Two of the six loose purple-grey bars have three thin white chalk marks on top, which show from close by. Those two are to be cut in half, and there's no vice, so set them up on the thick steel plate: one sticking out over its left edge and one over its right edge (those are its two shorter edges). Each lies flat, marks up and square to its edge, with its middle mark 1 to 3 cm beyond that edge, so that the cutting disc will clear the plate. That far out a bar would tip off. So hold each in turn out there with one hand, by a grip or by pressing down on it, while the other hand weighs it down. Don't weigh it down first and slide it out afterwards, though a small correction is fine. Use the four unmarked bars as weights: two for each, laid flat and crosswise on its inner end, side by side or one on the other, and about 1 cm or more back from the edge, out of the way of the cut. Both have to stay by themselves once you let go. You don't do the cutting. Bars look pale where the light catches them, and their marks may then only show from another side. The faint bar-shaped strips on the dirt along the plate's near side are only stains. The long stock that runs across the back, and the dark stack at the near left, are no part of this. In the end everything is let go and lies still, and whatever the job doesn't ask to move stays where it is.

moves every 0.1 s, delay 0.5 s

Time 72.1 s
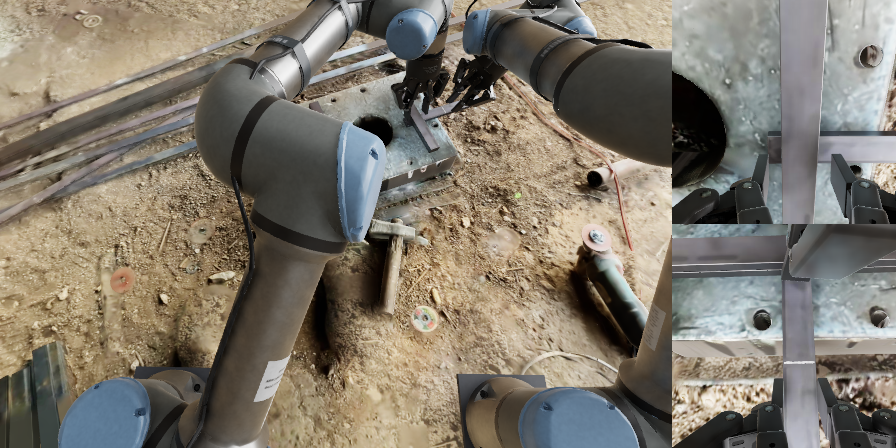C567 R572683412454587482464501593025 L547679401506598484593501537045

L476460480513500505500
L472460476513500505500
L471460473513500505500
L469460471513500505500
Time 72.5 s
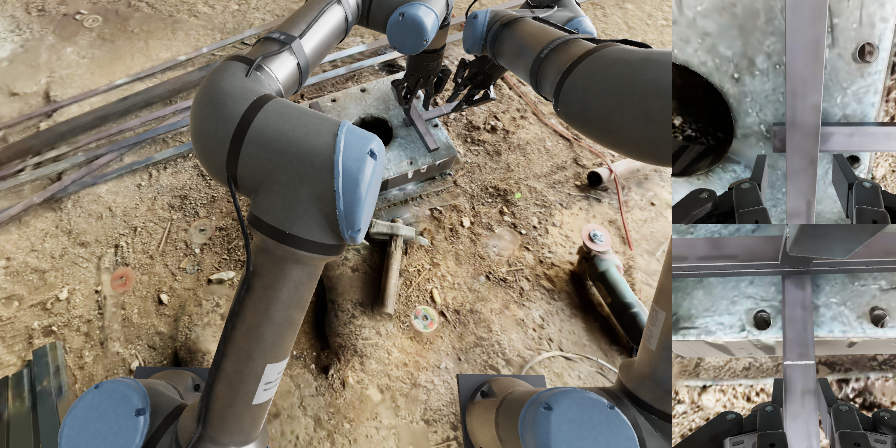C567 R572683412454587482464501593025 L546673400505599486593501537046

L467461470513500505500
L478474481508500503500
L491488492503500501500
L500499501
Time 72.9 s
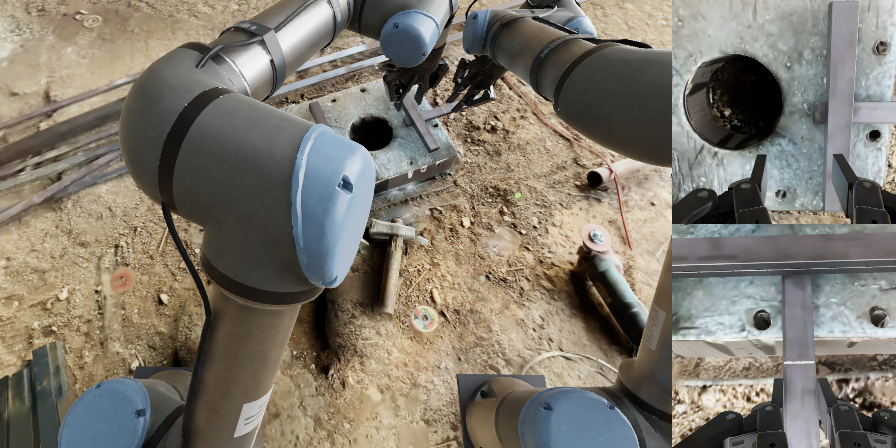C567 R572683412454587482464501593025 L537659392499600503593500537046

hold
hold
hold
hold
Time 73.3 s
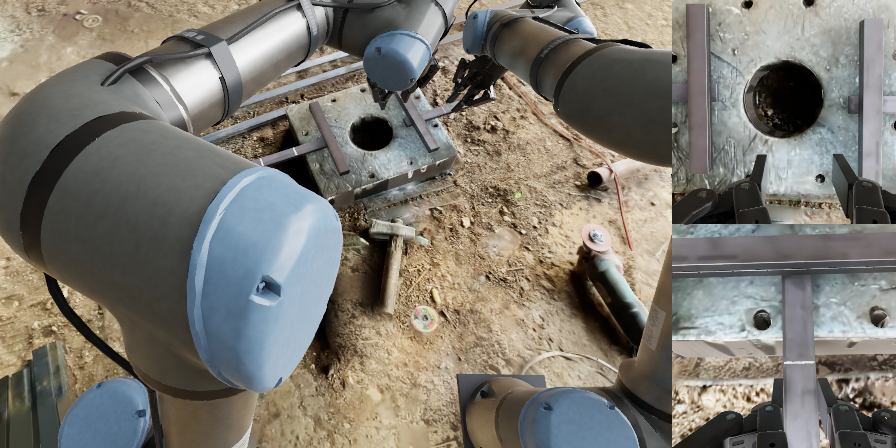C567 R572683412454587482464501593025 L528647384493599516593500537046

R500500500500500500521
R500500500500500500521
R500500500500500500521
R500500500500500500513
R500493500
R500487500
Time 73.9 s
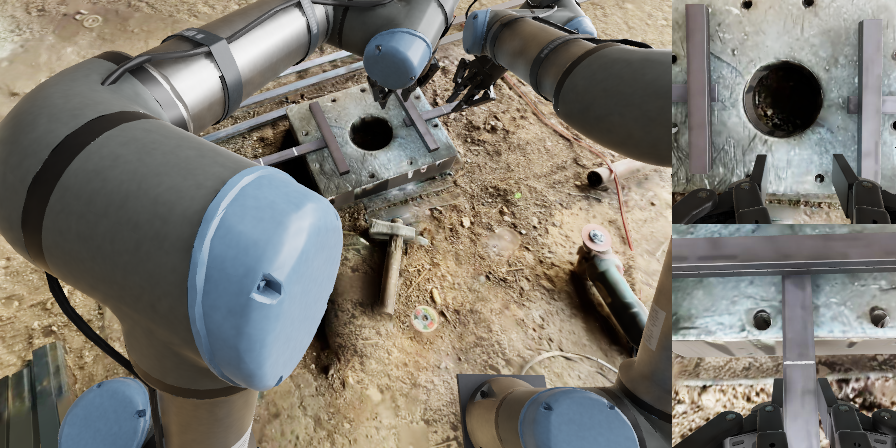C567 R572683412454587482464501593025 L528647384494599516593500537046

R505474502
R510467505
R516462508
R519463508
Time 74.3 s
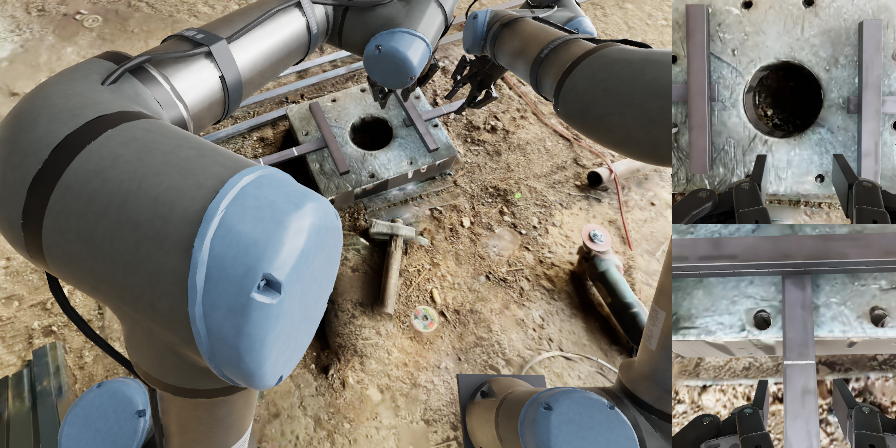C567 R572683412454587482464501593046 L527647384494599516593500537046

R522463509
R523463509
R515475507
R506489503
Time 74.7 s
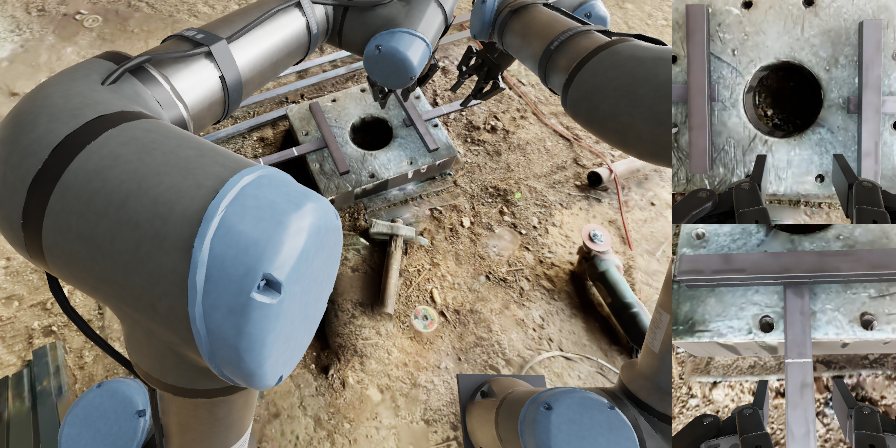C567 R574675413454587481464501593046 L527647384494599516593500537046

hold
hold
hold
hold
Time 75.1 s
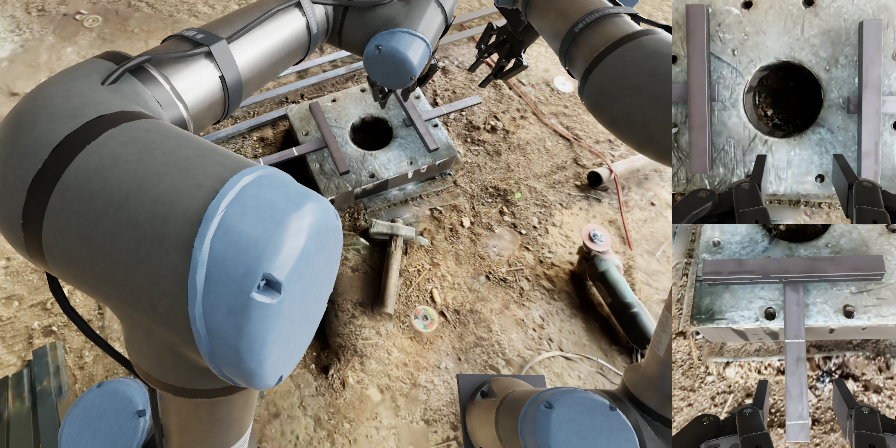C567 R581662416454587482464501593046 L527647384494599516593500537046

hold
hold
hold
hold
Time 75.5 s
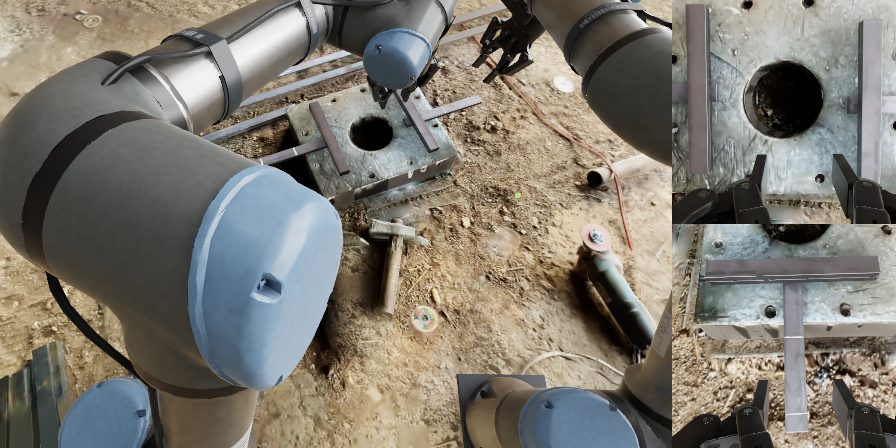C567 R582660416454587482464501593046 L527647384494599516593500537046

hold
hold
hold
hold
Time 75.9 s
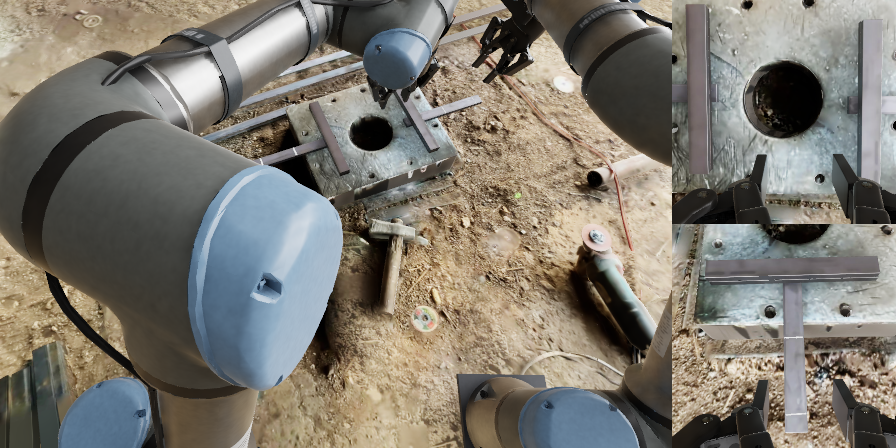C567 R582660416454587482464500593046 L527647384494599516593500537046

done
